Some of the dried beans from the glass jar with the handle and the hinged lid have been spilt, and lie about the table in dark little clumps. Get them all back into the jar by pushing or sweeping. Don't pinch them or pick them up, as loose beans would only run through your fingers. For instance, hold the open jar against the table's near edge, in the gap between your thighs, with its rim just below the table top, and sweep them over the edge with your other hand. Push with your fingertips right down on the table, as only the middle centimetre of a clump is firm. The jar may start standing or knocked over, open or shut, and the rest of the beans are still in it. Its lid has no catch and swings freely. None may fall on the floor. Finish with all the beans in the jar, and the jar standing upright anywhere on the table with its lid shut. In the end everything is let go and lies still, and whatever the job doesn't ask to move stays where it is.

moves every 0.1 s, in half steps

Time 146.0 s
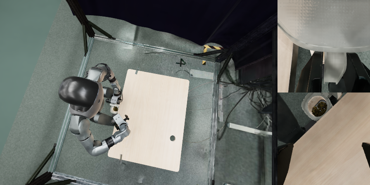C578 R463731245470585544583501556081e438679203 L445770276484570430402498521020e441697330

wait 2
L494498502500510500490
L488494502500520500490
L484492503500528500490
L478490503501532502490
L476448504501524504490
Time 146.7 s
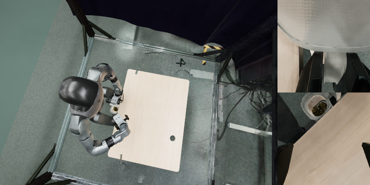C578 R463731245470585544583501556081e438679204 L446768275478570432405501532020e443696331

L475406506501516504490
L479374505501508504490
L480364490498504507490
L484364491498502507490
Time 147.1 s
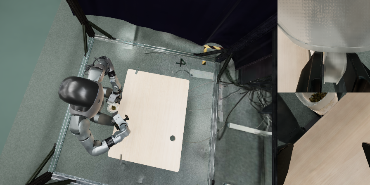C578 R463731245470585544583501556081e438679204 L445748277477571433406502535020e443687342

L484370495500504506490
L511394507511500502490
L537416517521496499490
L549458526527492499490
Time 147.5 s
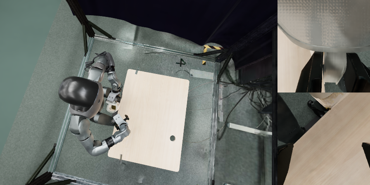C578 R463731245470585544583501556081e438679204 L451730277480575436406503533020e446680347

L546486529529492499490
L537504530528492501490
L540508531528492501490
L550520534507490508490
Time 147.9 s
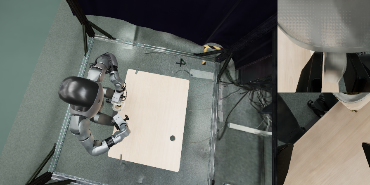C578 R463731245470585544583501556081e438679204 L460729280486582445404502528020e451680345

L558528533487488513490
L544526529485490511490
L540526518475492506490
L528536514467494509490
